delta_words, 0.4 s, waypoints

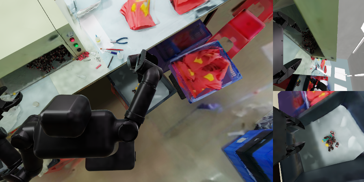R 31 1258 478, 11 98 18, -97 14 -21, 55. L -717 921 242, 32 29 90, 94 1 -34, 94. Camera 1117, 0 97 24, 100 0 0

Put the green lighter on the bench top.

R left 5 down 99 near 58 tipnear 9 ccw 28 tipleft 2 open 1
